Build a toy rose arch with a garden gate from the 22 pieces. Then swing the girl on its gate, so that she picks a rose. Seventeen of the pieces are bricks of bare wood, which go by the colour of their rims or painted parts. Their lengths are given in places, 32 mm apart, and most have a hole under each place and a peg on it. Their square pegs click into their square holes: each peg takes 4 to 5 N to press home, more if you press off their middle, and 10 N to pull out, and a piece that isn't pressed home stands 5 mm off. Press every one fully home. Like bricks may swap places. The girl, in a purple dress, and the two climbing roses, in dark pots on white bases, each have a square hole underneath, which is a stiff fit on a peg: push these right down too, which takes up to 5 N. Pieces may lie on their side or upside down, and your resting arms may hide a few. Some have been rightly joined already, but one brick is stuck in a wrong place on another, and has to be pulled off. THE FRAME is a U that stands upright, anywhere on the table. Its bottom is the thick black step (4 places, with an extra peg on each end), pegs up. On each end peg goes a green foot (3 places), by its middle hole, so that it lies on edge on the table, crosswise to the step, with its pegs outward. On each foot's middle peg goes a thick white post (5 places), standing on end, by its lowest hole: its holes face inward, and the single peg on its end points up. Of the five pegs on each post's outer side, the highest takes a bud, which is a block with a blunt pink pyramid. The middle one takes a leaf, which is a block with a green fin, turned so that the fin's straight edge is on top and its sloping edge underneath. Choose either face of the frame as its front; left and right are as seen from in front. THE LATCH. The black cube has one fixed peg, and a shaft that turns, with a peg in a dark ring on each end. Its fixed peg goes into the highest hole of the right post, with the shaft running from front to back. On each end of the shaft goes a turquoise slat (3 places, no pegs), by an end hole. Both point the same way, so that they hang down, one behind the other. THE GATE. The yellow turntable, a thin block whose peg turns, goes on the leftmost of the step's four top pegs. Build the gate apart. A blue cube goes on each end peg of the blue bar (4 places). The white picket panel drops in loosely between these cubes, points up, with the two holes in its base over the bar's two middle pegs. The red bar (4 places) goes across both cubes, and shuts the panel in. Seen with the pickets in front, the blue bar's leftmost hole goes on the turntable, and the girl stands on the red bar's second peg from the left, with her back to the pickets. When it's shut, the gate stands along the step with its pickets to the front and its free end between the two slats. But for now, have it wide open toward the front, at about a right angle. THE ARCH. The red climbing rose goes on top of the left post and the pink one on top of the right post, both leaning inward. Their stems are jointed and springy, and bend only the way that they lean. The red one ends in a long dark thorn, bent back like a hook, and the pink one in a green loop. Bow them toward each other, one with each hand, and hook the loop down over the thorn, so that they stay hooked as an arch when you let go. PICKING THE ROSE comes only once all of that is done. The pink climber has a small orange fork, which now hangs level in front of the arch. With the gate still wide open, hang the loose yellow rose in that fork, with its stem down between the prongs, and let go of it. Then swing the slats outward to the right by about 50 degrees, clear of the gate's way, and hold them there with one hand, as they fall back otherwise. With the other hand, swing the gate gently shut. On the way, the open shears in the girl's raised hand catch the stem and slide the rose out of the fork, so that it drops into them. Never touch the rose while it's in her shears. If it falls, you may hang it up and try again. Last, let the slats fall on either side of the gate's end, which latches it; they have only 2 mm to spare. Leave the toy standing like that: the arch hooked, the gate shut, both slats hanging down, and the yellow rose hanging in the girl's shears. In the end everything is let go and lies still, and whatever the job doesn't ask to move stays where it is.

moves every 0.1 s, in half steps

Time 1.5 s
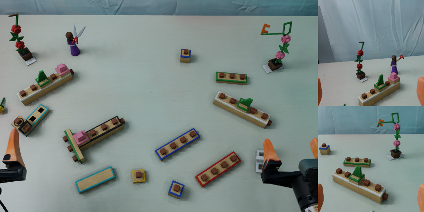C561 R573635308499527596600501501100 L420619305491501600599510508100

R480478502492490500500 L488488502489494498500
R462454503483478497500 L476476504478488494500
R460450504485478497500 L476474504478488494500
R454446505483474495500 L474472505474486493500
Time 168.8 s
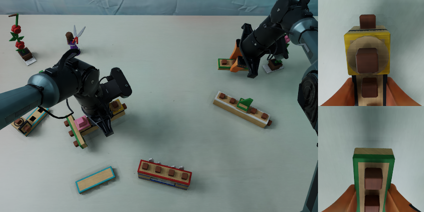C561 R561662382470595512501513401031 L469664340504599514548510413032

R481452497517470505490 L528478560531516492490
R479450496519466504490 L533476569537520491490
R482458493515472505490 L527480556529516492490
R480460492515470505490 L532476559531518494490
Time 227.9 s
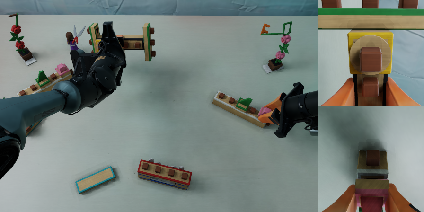C561 R579667341456586527451502413031 L475644381509544590492411544031

R502518491
R502522487493500497490
R501526482491498498490
R502530479491498498490
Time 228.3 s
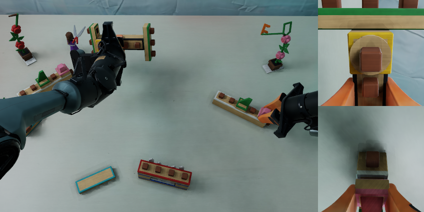C561 R579667341456586527451502413031 L475644381509544590492411544031

R502534477489498496490
R502530477491498496490
R500528478491498498490
R500526480491498498490
R500526480491498498490
R499516484493500497490
R498508490498500498490
R497500494500500500490
R498492498502500500490
R497494496
R500496498
R500496498
R500496498
R500496498
R500496498
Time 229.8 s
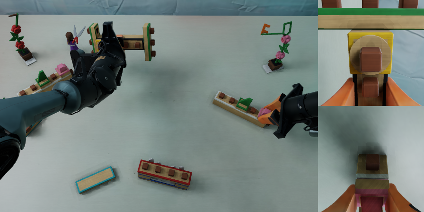C561 R579668341456586527451502413031 L475644381509544590492411544031

R500496498
R497496496
R497498496
R497498496
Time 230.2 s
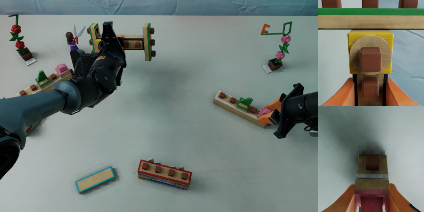C561 R579668341457586527451503413031 L475644381509544590492411544031

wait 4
R498500498
R498502498
R499508496498500500490
R499514492496498499490
R500518490494498499490
R502520487494498499490
R501524485491498498490
R503530483491496498490
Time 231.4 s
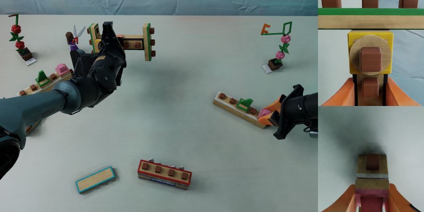C561 R579668341457586527450502413031 L475644381509544590492411544031

R503532481489496498490
R504538477487496496490
R502536477487496496490
R502536479489496498490
R504536477489490496490
R504536479491484496490
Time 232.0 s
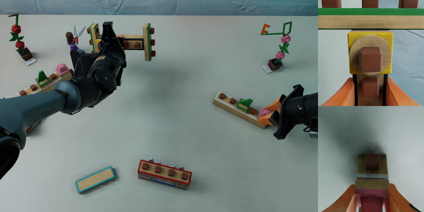C561 R579668341457586527450502413031 L475644381509544590492411544031

R502536479491486498490
R502536479490488500490
R502536477489492498490
R502536477487498496490
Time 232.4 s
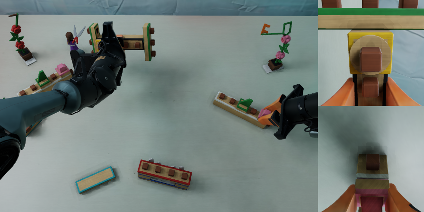C561 R579668341456586526451502413031 L475644381509544590492411544031

R502536477487504498490
R499534476484508499490
R501536475485506497490
R502536477487504494490
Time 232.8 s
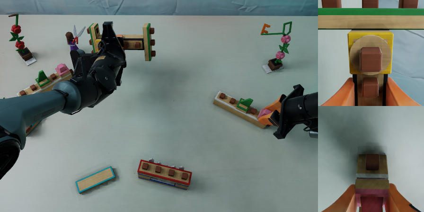C561 R579668341457586527449501414031 L475644381509544590492411544031

R502536477489498496490
R504536477489492498490
R501524484494494499490
R499512492496496501490
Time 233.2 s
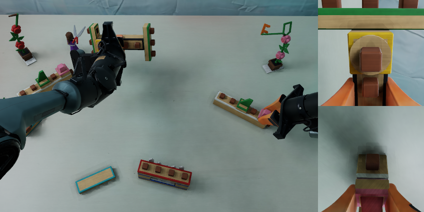C561 R579668341457586527450502414031 L475644381509544590492411544031

R498502498500498502490
R497492505502500502490
R499496504
R498496502
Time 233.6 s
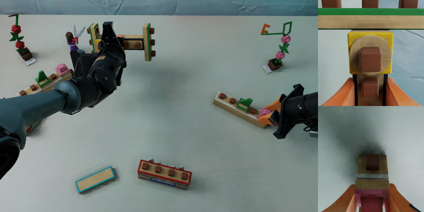C561 R579668341457586527450502413031 L475644381509544590492411544031

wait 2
R498500502
hold
R500506498
R499512494498498500490
R500516492496496499490
R502520489494498499490
R503526485492498500490
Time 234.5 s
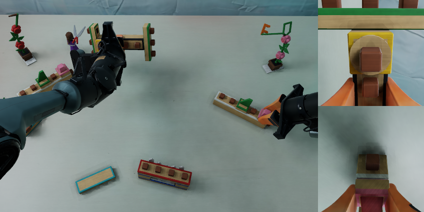C561 R579668341457586527450502413031 L475644381509544590492411544031

R503530483491496498490
R504534479489496498490
R504538477489496496490
R503542475487494496490
R505546471485494497490
R502546469485494497490
R503546471485494497490
R505546471487490496490
R505546471489484494490
R505546471487484498490
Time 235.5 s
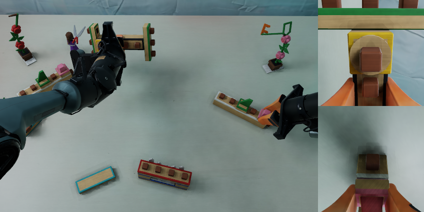C561 R579668341457586526451502413031 L475644381509544590492411544031

R503546471488486500490
R503544471485492499490
R503544471485498495490
R502544469483504497490
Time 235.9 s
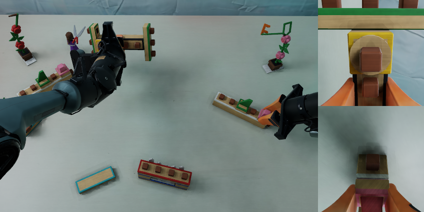C561 R579668341456586526452502412031 L475644381509544590492411544031

R502544469481508497490
R505544471483508495490
R505544473486506492490
R505544473487500494490
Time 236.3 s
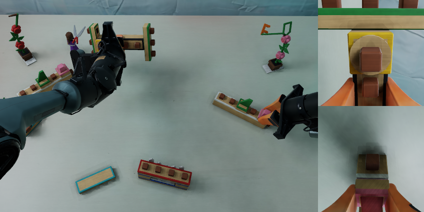C561 R579668341457586526450502413031 L475644381509544590492411544031

R507544472487494496490
R506534478491494498490
R503526483494496499490
R500518488494498499490
R499510492496498501490
R498502498500500502490
R499494504502502502490
R499496504
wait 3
R500498502500500500523
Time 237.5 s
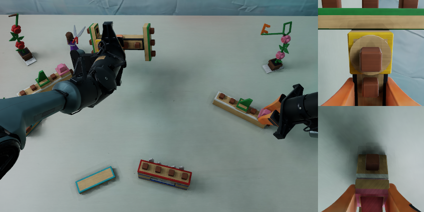C561 R579668341457586527450502413033 L475644381509544590492411544031

R500498502500500500523
R500498502500500500518
hold
hold
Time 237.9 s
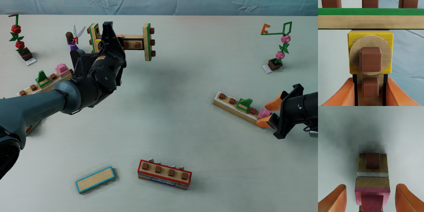C561 R579668341457586527450502413052 L475644381509544590492411544031

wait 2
R507482497
R517466491
R522440488498498498500
R524424487493496495500
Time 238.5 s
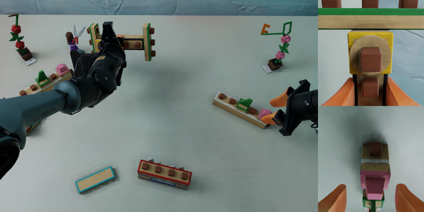C561 R581660341457586528450503413053 L475644381509544590492411544031

R493442505486496490500
R464466523481498485500
R447486532481498483500
R437498534483500483500
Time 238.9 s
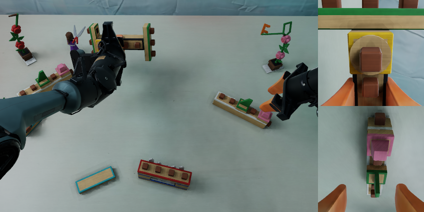C561 R575652345463590521452501412053 L475644381509544590492411544031

R435512535484502483500
R433518535486502482500
R435524535493504483500
R443528531495504487500
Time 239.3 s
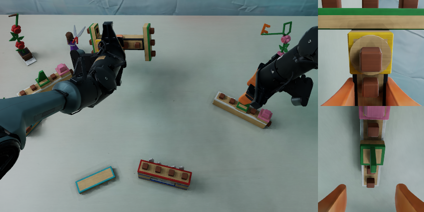C561 R563653350470594515451499413053 L475644381509544590492411544031

R452528527498502488500
R470524522500502490500
R479526518500502492500
R485528515501502494500
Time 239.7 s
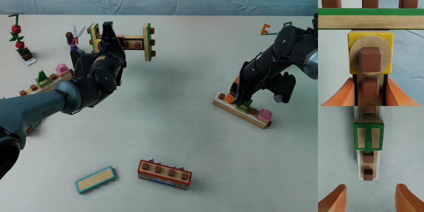C561 R556656353474595515450500413053 L475644381509544590492411544031

R488530514
R490528512
R496524509
R498524509
